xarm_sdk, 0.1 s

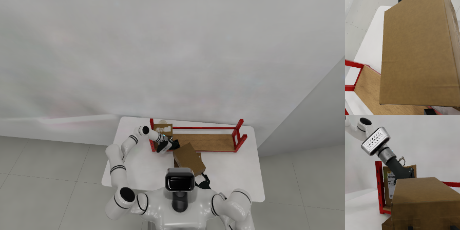R 197 -126 154, 85 49 -21, 49 -87 -4, 62. L 398 -5 159, 2 -67 -74, -38 69 -62, 0. Camera -113 19 1331, 55 2 -83, 1 -100 -1
right.set_servo_cartesian([197.2, -125.7, 154.3, -169.9, -77.8, 19.5])
right.set_gripper_position(850)
left.set_servo_cartesian([398.2, -4.8, 159.4, -140.1, -14.0, -162.5])
left.set_gripper_position(0)

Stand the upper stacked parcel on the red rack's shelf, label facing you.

right.set_servo_cartesian([191.0, -145.5, 154.0, -179.3, -75.6, 32.1])
left.set_servo_cartesian([398.6, 10.4, 166.0, -139.2, -10.5, -163.3])
